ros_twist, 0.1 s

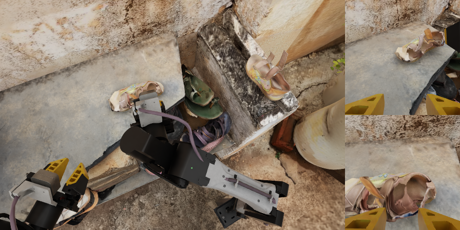R 395 -62 95, 91 -24 -35, -25 -97 2, 25. L 331 167 129, 69 -69 -21, -70 -71 1, 35. Camera 147 -12 650, 32 -16 -93, -48 -87 -2

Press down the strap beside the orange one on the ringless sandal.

right_twist: {linear: {x: 0.017, y: 0.022, z: -0.006}, angular: {x: 0.00, y: 0.03, z: 0.05}}
right_gripper: {position: 0.024}
left_twist: {linear: {x: 0.000, y: 0.000, z: 0.000}, angular: {x: 0.00, y: 0.00, z: 0.00}}
left_gripper: {position: 0.034}
